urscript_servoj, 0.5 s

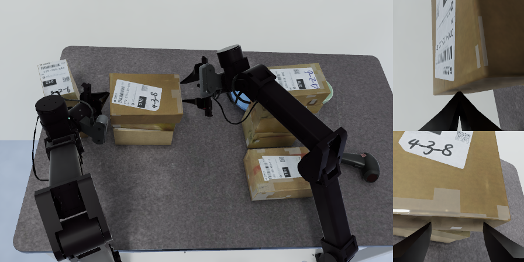R joints 32 135 132 -41 -32 -58, 469 97 206, 24 77 -59, 91 3 41, 53. L joints 20 90 52 21 50 106, 445 322 221, 84 -51 -20, -14 15 -98, 0. Camera -116 189 911, 53 -14 -84, -8 -99 11
servoj([0.5536, 2.3529, 2.3099, -0.7174, -0.5613, -1.0058]) # right
rq_move(105) # right
servoj([0.3520, 1.5664, 0.9157, 0.3611, 0.8769, 1.8582]) # left
rq_move(255) # left

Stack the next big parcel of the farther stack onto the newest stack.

servoj([0.5723, 2.3343, 2.3410, -0.7369, -0.5848, -0.9912]) # right
rq_move(108) # right
servoj([0.3467, 1.5341, 0.9082, 0.3250, 0.9236, 1.8641]) # left
